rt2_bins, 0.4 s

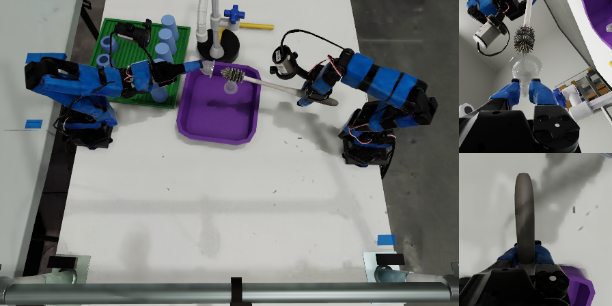R 70 -173 89, 11 20 -97, -99 9 -9, 10. L 100 76 156, 35 -93 4, 54 17 -83, 8. Camera -276 -11 672, 33 0 -94, 6 -100 2

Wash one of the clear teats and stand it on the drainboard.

0 128 131 128 126 130 125 255 128 128 128 128 128 128 255
